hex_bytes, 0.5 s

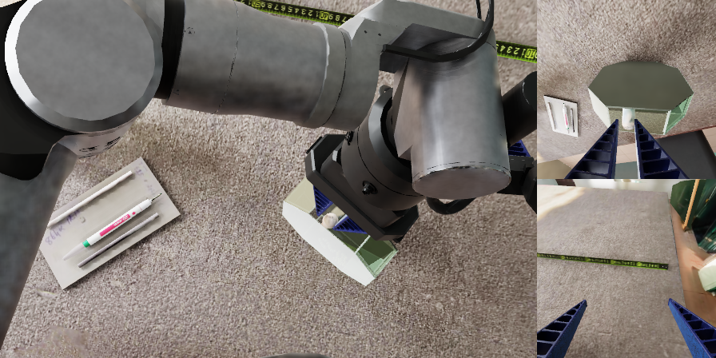R 306 653 229, 7 58 81, 100 -1 -8, 103. L 69 717 159, -19 98 -5, 75 12 -66, 22. Camera 860, 0 96 27, 100 0 0

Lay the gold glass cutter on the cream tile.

80080080080080080000080580782F7BE80680AFFF
